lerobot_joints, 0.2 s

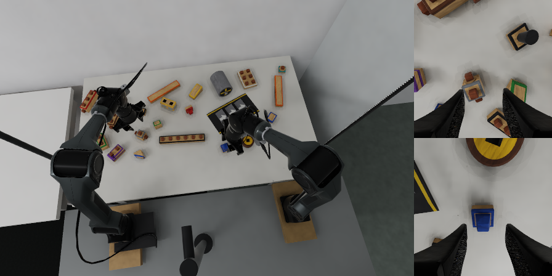R joints 32 100 -64 15 57 96, 258 -99 54, -7 21 -98, -96 -28 1, 49. L joints -11 107 -78 0 60 -51, 371 256 86, 6 -2 -100, 68 -73 6, 49. Camera -46 -5 908, 37 -2 -93, -9 -100 -2
{"right_j1.pos": 32.2, "right_j2.pos": 100.4, "right_j3.pos": -64.1, "right_j4.pos": 15.4, "right_j5.pos": 57.4, "right_j6.pos": 96.2, "right_grip.pos": 52, "left_j1.pos": -10.9, "left_j2.pos": 106.7, "left_j3.pos": -77.9, "left_j4.pos": -0.1, "left_j5.pos": 60.4, "left_j6.pos": -51.5, "left_grip.pos": 52}

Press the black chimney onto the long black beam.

{"right_j1.pos": 32.0, "right_j2.pos": 98.8, "right_j3.pos": -66.4, "right_j4.pos": 13.8, "right_j5.pos": 60.4, "right_j6.pos": 96.8, "right_grip.pos": 53, "left_j1.pos": -10.6, "left_j2.pos": 108.5, "left_j3.pos": -81.0, "left_j4.pos": -0.4, "left_j5.pos": 58.7, "left_j6.pos": -39.3, "left_grip.pos": 52}
